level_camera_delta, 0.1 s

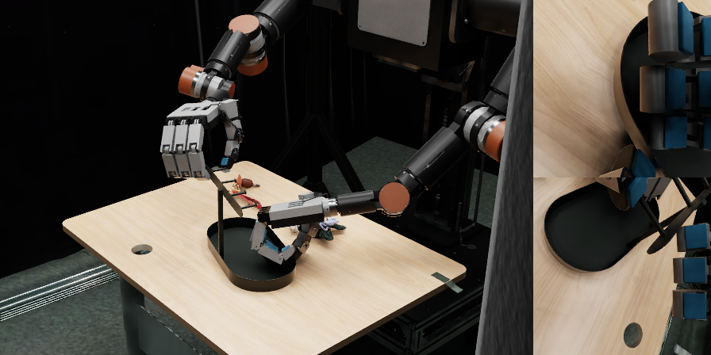R -118 731 1617, 17 96 -22, 76 1 64, 43, tips -101 -62 139, -107 -123 141, -77 -133 135, -49 -147 130. L 40 909 1513, 7 96 -27, -90 -6 -44, 0, tips -99 76 128, -82 88 115, -48 87 89, -24 102 78. Camera 917, 0 42 91, 100 0 0

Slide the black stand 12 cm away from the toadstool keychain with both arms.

R500500500500500500496t500500500m500501500r500500500 L500500500t500500500i500500500m500500501
